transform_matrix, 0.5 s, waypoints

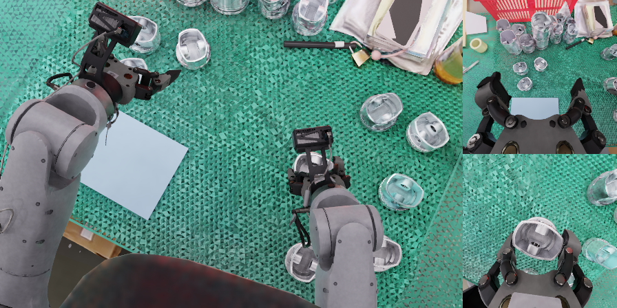R 405 -96 86, 48 24 -84, 45 -89 0, 86. L 460 249 279, 81 -11 -57, -15 -99 -2, 121. Camera 203 3 1075, 18 6 -98, 34 -94 0
right matrix: 0.752 0.452 0.480 0.405 0.384 -0.892 0.239 -0.096 0.536 0.005 -0.844 0.086; gripper: 0.086
left matrix: 0.565 -0.146 0.812 0.460 -0.103 -0.989 -0.106 0.249 0.818 -0.024 -0.574 0.279; gripper: 0.121

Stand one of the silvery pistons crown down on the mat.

right matrix: 0.706 0.536 0.463 0.505 0.450 -0.844 0.290 0.019 0.546 0.003 -0.838 0.101; gripper: 0.046
